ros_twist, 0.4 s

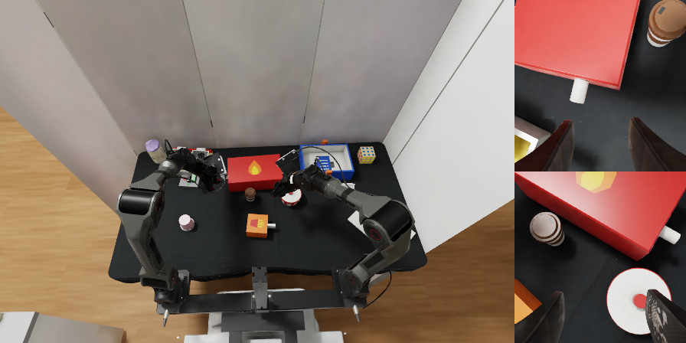R 321 -91 165, 41 29 -87, 59 -81 1, 55. L 388 165 129, 23 -38 -90, -95 -29 -12, 38. Camera -199 -4 1042, 55 1 -83, -3 -100 -3

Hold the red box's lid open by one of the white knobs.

right_twist: {linear: {x: 0.000, y: 0.000, z: 0.000}, angular: {x: 0.00, y: 0.00, z: 0.00}}
right_gripper: {position: 0.056}
left_twist: {linear: {x: 0.026, y: 0.001, z: -0.026}, angular: {x: 0.07, y: -0.12, z: -0.26}}
left_gripper: {position: 0.038}
